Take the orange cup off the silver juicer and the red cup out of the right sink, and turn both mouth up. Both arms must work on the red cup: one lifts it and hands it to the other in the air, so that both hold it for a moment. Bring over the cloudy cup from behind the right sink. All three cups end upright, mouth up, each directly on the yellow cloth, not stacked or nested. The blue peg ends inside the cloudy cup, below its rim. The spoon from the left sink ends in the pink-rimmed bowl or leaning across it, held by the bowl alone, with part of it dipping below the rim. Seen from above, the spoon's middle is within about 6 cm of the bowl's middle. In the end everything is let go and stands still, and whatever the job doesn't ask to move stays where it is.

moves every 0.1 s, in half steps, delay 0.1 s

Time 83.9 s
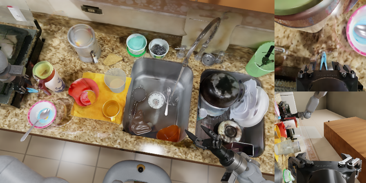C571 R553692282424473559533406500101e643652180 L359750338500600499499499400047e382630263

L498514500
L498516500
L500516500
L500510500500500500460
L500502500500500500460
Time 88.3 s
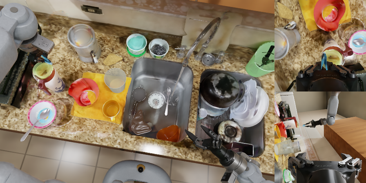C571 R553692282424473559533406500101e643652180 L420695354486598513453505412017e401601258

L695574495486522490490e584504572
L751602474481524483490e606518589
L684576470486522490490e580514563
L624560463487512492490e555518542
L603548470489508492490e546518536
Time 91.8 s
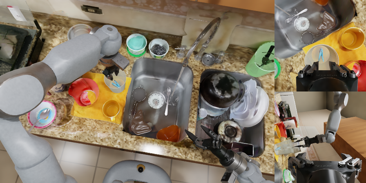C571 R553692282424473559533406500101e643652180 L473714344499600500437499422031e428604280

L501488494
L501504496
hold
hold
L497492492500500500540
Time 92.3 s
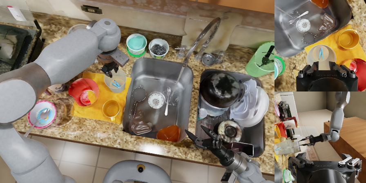C571 R553692282424473559533406500101e643652180 L473712343499600500437499422036e426600275

L494480489500500500540
L492472487500500500540
L492474487500500500540
L492474487500500500529
L492474487500500500516
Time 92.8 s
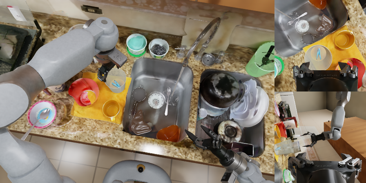C571 R553692282424473559533406500101e643652180 L471707340499600499437499422097e424598272

L492474487e503478477
L492478489e507478479
L493488497
L498496498
hold
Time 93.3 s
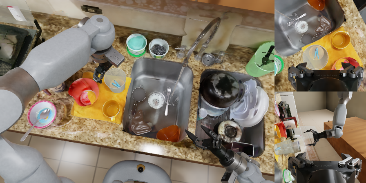C571 R553692282424473559533406500101e643652180 L470703338499600499437499422101e424595269

hold
hold
hold
hold
hold
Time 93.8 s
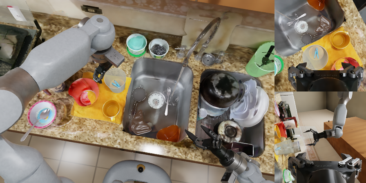C571 R553692282424473559533406500101e643652180 L470703338499600500437499422101e424594269

hold
hold
hold
hold
hold
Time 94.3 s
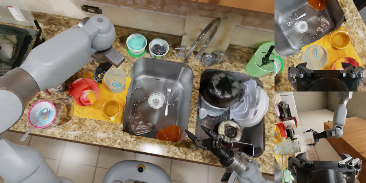C571 R553692282424473559533406500101e643652180 L470702338499600500437499422101e424594269

hold
hold
hold
hold
hold
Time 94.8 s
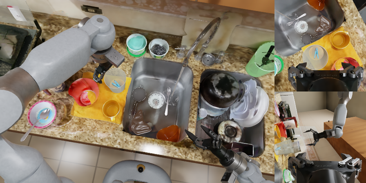C571 R553692282424473559533406500101e643652180 L470702338499600500437499422101e424594269

done
